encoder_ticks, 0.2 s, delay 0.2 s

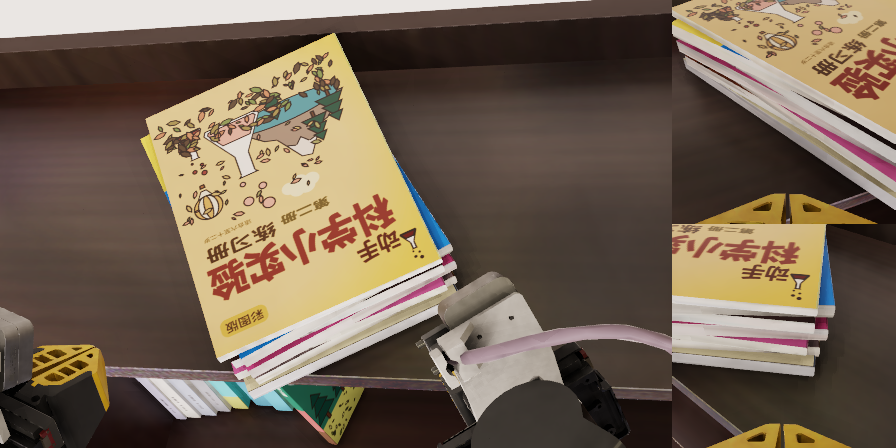R joints 57 91 93 -24 19 7, 307 155 464, 75 56 -35, 60 -80 0, 0. L joints 61 95 111 -85 69 65, 286 422 479, 88 -32 -34, -33 -94 3, 0. Camera 3 -4 1115, 50 33 -80, 17 -94 -29
2694,3081,3108,1772,2267,2127,0,2747,3132,3315,1083,2836,2793,0

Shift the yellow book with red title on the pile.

2692,3082,3129,1778,2279,2122,0,2747,3132,3324,1082,2848,2790,0
